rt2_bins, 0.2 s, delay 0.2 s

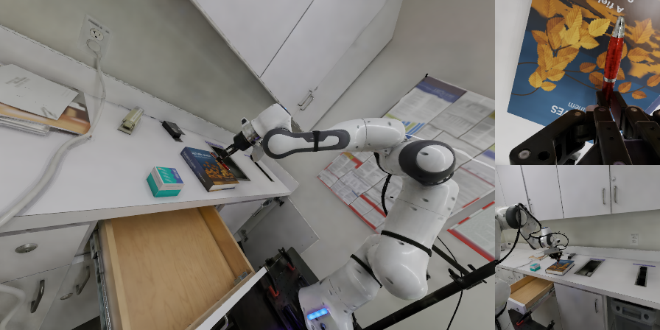R 661 169 98, 30 1 -95, -44 89 -12, 12. Camera 241 692 356, 46 -84 -29, -59 -53 60

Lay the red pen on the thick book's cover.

0 128 128 128 128 127 128 255
